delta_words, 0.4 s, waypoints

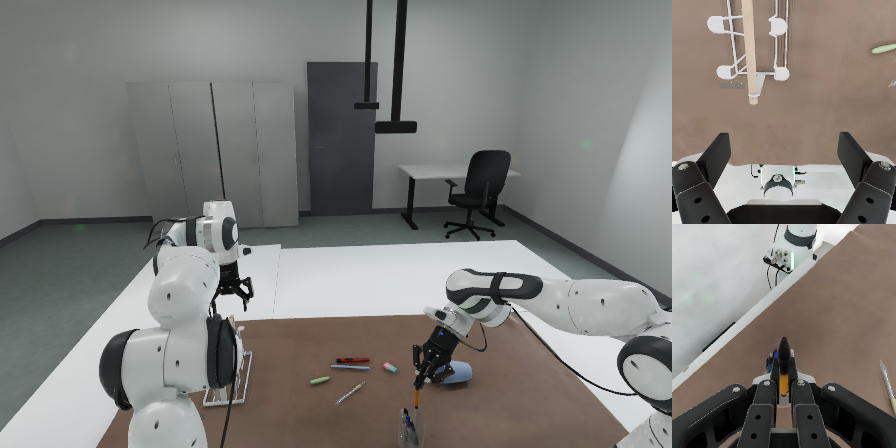R 231 759 744, -56 68 -48, -68 -3 74, 10. L -324 639 903, 5 99 -15, 99 -3 13, 88. Camera 976, 0 36 93, 100 0 0

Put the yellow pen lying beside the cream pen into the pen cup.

R left 1 down 62 near 8 tipnear 1 cw 1 tipleft 1 close 10 L open 1
